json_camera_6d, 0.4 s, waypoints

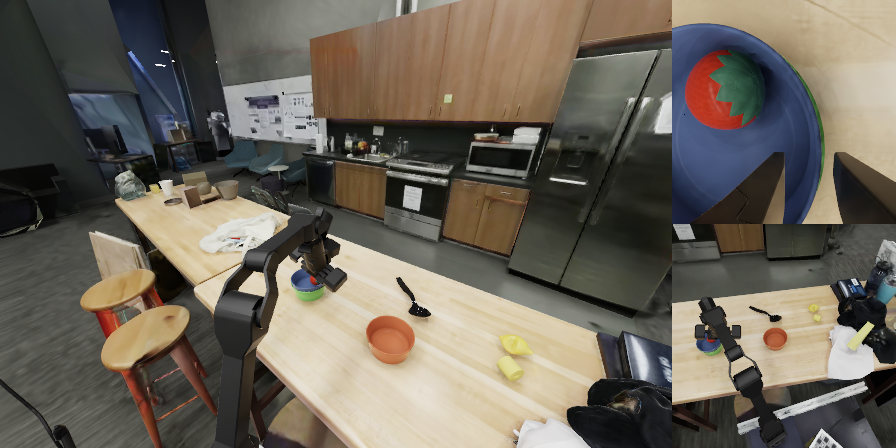R -50 170 767, 8 68 73, 74 45 -50, 19. Camera 566, -4 -90 -43
{"arm": {"position": [-0.050, 0.170, 0.767], "rotation": [0.666, -0.579, 0.471, 0.742, 0.448, -0.499], "gripper": 0.019}}

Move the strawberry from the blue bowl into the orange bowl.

{"arm": {"position": [-0.070, 0.146, 0.779], "rotation": [0.905, -0.422, 0.054, 0.366, 0.709, -0.602], "gripper": 0.056}}
